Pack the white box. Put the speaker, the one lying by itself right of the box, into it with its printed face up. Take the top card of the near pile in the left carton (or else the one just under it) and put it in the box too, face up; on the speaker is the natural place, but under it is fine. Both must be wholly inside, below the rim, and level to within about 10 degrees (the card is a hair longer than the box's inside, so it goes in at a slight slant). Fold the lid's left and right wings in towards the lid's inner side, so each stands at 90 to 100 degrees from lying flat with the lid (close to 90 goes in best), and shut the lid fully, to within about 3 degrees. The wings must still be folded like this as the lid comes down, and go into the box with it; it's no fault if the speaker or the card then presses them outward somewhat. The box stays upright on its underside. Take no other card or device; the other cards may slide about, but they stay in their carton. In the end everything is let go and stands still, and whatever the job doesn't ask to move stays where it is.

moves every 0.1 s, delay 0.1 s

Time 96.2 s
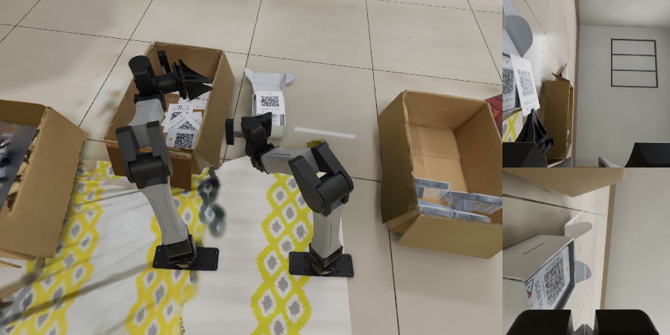C561 R523688405508523597500403523000 L474652402594498533497400502030

R499516498500502500500
R502514499
R503514499
R503511498
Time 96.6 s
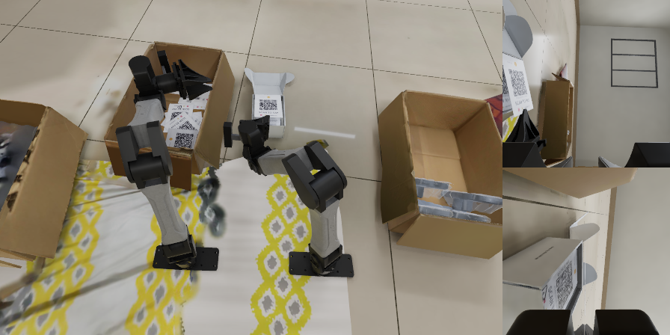C561 R522692405509523597501403523000 L474652402594498533497400502030

R503508497
R503506497
R503505497
R503502500494500499514
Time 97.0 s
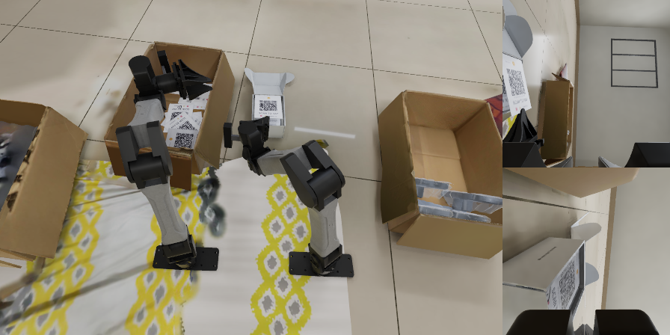C561 R522692406510522597501403522000 L474652402594498533497400502030

R503500502488500499512
R501492506485500501515
R495475511489499507500
R496473511489499509505
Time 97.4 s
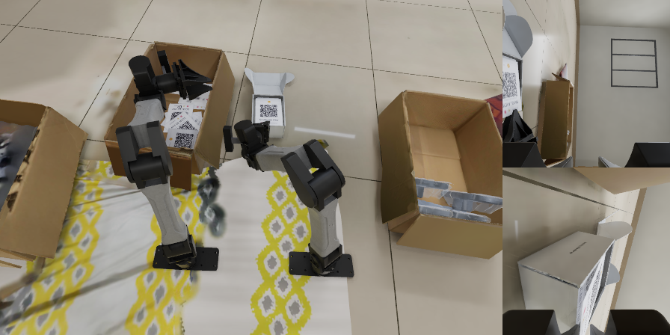C561 R523699404514544589493411545016 L474652402594498533497400502030

R497475510488499510500
R498475510488500510500
R497477510487500510500
R496481511487501510500
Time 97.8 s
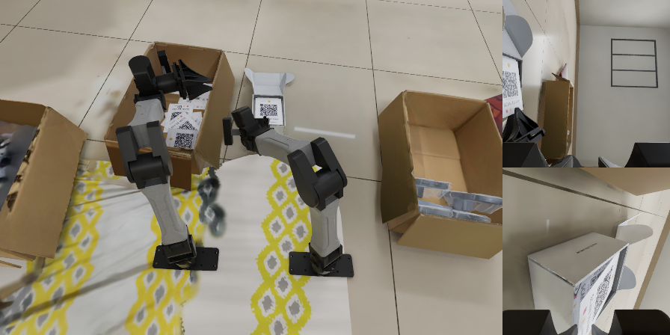C561 R523695405513563576496424564017 L474652402594498533497400502030

R496488512485501509500
R497499511483500507500
R497505509481500506500
R497505508485500506505
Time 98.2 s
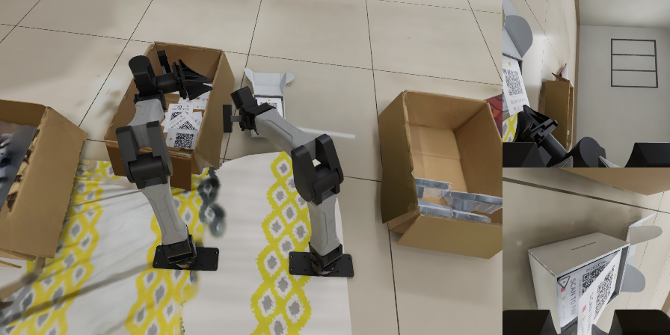C561 R523694406514577562498437578017 L474652402594498533497400502030

R496502507489500507505
R497501501494500506500
R498501497497500505500
R500501493498500504500
